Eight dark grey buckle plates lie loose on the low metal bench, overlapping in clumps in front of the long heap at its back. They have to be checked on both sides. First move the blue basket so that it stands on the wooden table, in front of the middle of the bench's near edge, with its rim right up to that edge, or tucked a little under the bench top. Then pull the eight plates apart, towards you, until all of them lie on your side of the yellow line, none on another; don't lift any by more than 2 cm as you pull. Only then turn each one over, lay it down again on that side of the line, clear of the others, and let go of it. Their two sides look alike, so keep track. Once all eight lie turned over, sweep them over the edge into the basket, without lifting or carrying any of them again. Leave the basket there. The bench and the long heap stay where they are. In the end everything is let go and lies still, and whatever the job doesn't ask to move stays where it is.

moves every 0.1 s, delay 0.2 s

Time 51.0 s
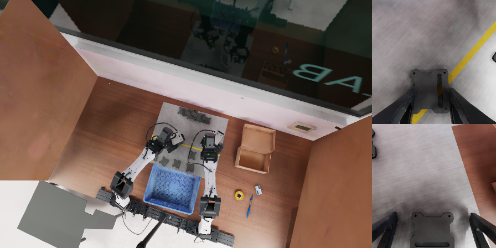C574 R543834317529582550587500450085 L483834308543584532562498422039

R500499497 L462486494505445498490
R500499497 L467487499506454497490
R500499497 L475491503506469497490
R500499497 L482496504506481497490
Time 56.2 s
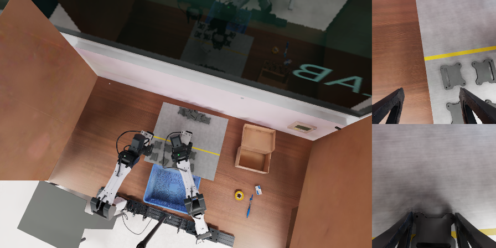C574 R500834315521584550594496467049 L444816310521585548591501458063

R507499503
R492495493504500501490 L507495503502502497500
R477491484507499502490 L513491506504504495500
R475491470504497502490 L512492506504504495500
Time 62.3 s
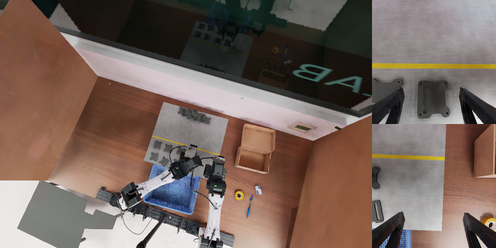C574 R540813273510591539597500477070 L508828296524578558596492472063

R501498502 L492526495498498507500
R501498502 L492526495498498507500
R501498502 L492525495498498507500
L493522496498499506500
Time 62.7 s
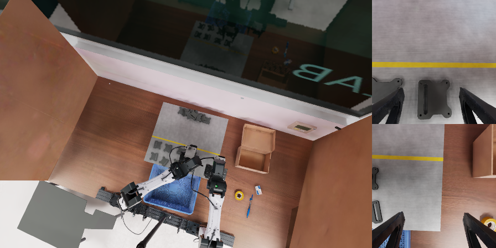C574 R540813273510591540597500477070 L507830296523578558596493472063

L495513498499499504500
L497504499
L498504499
L498503499
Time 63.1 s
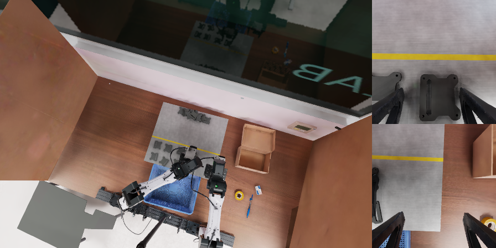C574 R540813273510591540597500477070 L506834295519579558596497473063

L498503499
L499503499
L499503499
L499503499
L499502499
L499502499
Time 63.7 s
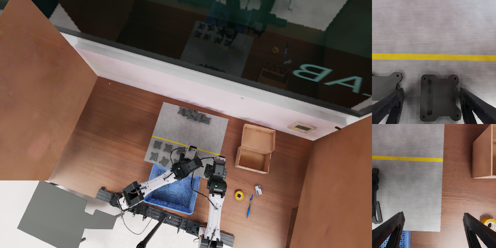C574 R540813273510591540597500477070 L506834295519579558596497473063

L500502500
L500502500
L500502500
L500502500
L500502500
L500502500
hold
L500502500
L500502500500500501495
L500502500500500502495
R497500501500502503500 L501502499500500502460
R494499502499503505500 L502501499499501501460
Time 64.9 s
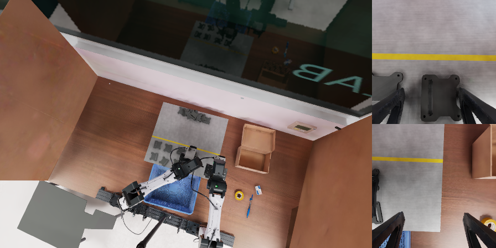C574 R540812273510591540597500477070 L506834295518579558596498474049

R485495506498508514500 L500487500500500501460
R477495510495512523500 L500473500500501501462
R466496515492518533509 L501463501500500496462
R458496517490522539509 L505453504501500490462
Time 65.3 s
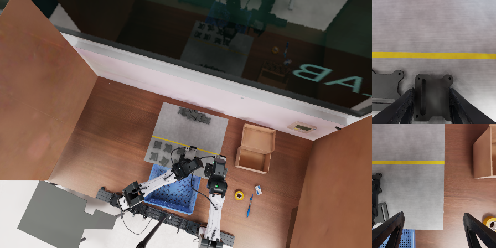C574 R538809275505592539595508471070 L504834294514581556596502474038

R451495518486528545500 L504447505500499477490
R444493521484531549500 L501441503499498466490
R438495522479534553500 L495439498496497454490
R436499518473535554500 L489440495494496448490
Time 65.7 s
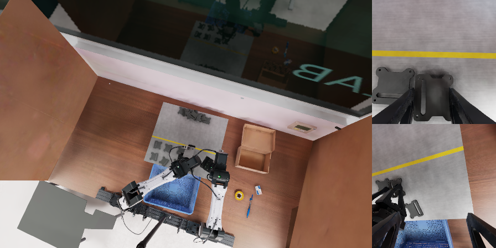C574 R528806280479593530576535446078 L503830295521582553596491475038

R439505515467534552500 L482446497491495443490
R442507513462533551500 L481453494488496441490
R448509512460530547500 L482463490487498441490
R452510511459527544500 L484470488486499442490
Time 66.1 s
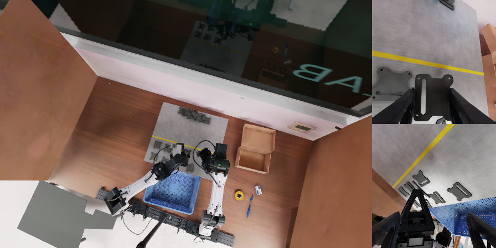C574 R512808287440578519525541412078 L497819296563557553573433485038

R459509509462522538500 L485475486486500447490
R465508507465518533500 L485478487486501451490
R473507504474512524500 L488476489489501460490
R479507501480507517500 L490480493490501469490
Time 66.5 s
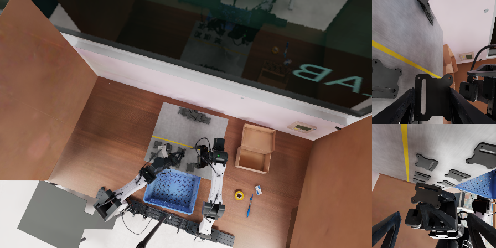C574 R503810291421560513495516401078 L493817294582524552532405494038

R483507498486503511500 L494486496492501482490
R484509497489501508500 L496485500496500489490
R482510497491500506500 L497478501501500492490
R480510497492500504500 L497477502504500493490
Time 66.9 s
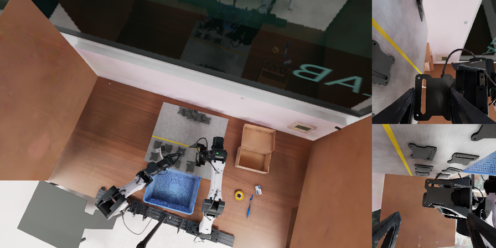C574 R500809292416552513487505401078 L491817292586512550510401506038

R480510495492499504500 L497478502505500494490
R482508494492499503500 L497477503505500495490
R486506494493499503500 L498481502504500496490
R489506494494499503500 L499482501504500497490
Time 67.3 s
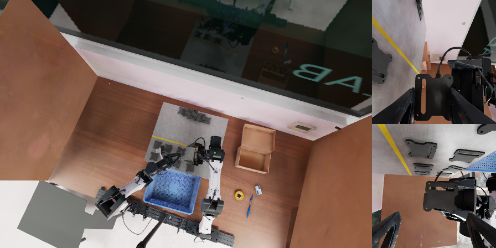C574 R497810293415552512487502401078 L491816292586510550508400506038

R491506494495499503500 L500483500504500497490
R491506494495499503500 L500485501504500497490
R491506494495499503500 L500490501503500498490
R491506494495499503500 L501494501
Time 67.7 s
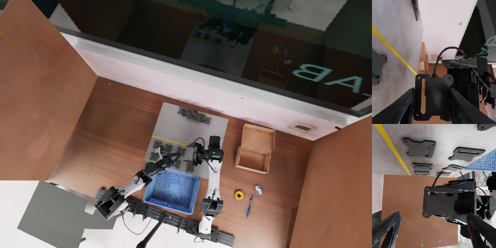C574 R496810293415552512487502401078 L490813292586507550506400504038

R492504495496499502500 L501495501
R495502497 L501496501
R497501498 L501496501
L501497501
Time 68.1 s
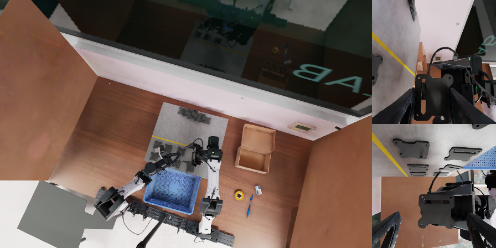C574 R494812292414550510488498401078 L490813292586506550505400503038

L501497501
hold
hold
hold
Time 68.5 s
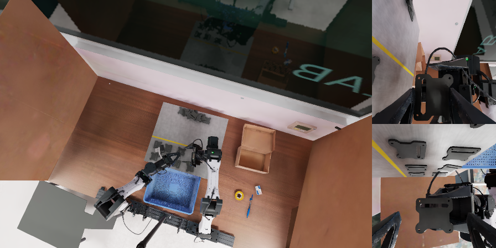C574 R494812291414550509488496401078 L491812293586505550505400502038

hold
R497500501
R493500501
R489500500
R488499499
R492496499
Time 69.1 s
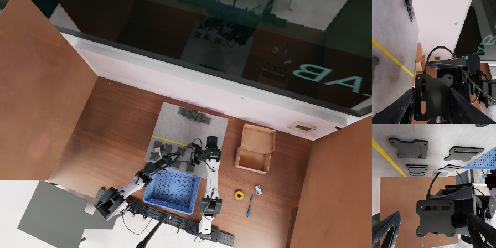C574 R491814292414550509488497401078 L491812293586505550505400502038

R497493498
R500492498
R501492499
R501492499
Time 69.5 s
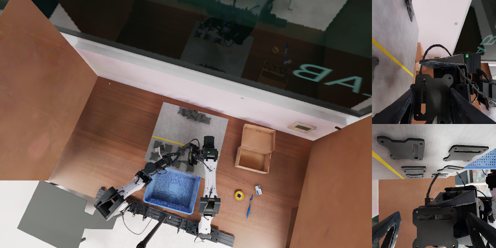C574 R490814292414550508488495401078 L491812293586505550505400502038

R501492499
R501493499
R501495500
R501499500501500500460
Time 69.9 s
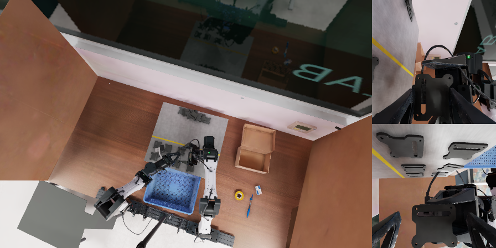C574 R490812291414550509488496401078 L491812293586505550505400502038

R501501501501500500460
R501501500500500500460
R501501500500500500460
R501501500500500500460
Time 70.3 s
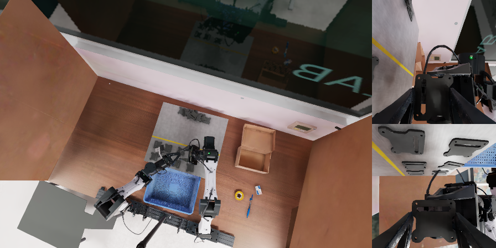C574 R490812292414550509488497401049 L491812292586505550505400502038

R501501500500500500460
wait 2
R506501499 L496500501499500500532
R511501498 L493500501499500500532
R516501498505497498490 L488500501499500500527
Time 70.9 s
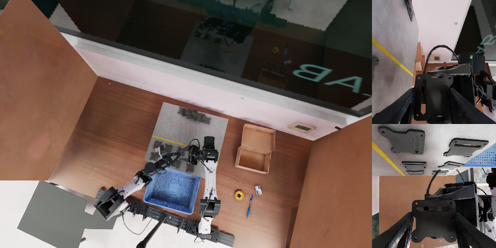C574 R490812292414550509488497401049 L491812293586505550505400502042

R522501500511494497490 L485500499
R522500504523489493490 L487502497
R519501508532483490490 L491508494498501502500
R518504508539477487490 L495513493497501503500
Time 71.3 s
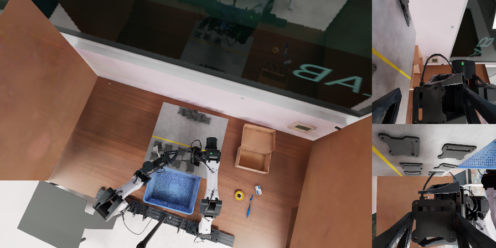C574 R494811290414551509492504400049 L487808295586502552502400500069

R519504508545472485490 L495515493496501503500
R523509508551467482490 L495515494496501503500
R525512508554462480490 L495515494496501503500
R527515507556457478490 L499511496497500503500
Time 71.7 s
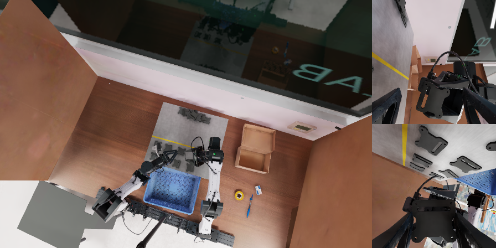C574 R498809290418557511518543412049 L486809294586503551503400500069

R528517508558453477490 L502505498498500503500
R529522507558450476490 L514502504496498509500
R530525506557447475490 L526498510495496514500
R530527504555445474490 L539485513498495521500
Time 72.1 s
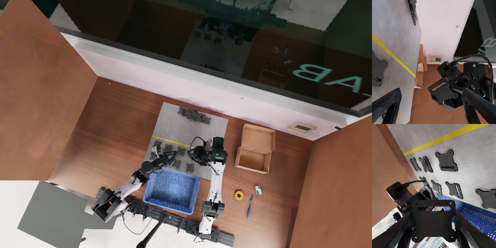C574 R505810290426566514558573463049 L486815293586514550511401509069

R530529503552443474490 L546479513500494526500
R530532502548444475490 L545487506503494535500
R529534501545444476490 L542497500505495541500
R527534499539447478490 L532506491510498547500
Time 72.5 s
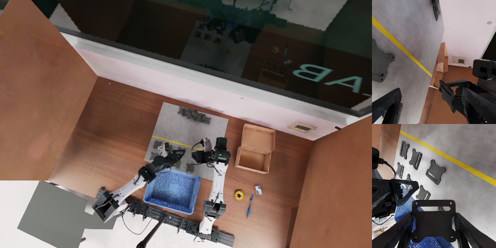C574 R513815291435574515574557537049 L499814293576546547542411520069

R525530498535450479490 L524510486514501549500
R522527498530456482490 L513515482518505549500
R520524498525461484490 L506518481521508549500
R516520498518471488490 L500519483522509544500
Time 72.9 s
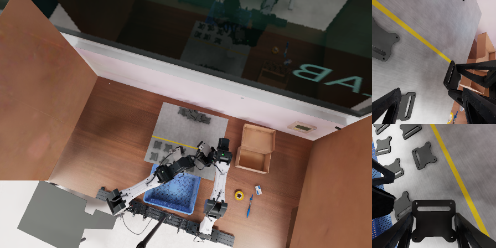C574 R520825290443581514547518586049 L506821282538581545588453511069

R512518499512480492490 L499517486522511539500
R508517499507489495490 L498516493518508528500
R506516499503494497490 L501516499515506519500
R506513498501497498490 L502516503511503511500
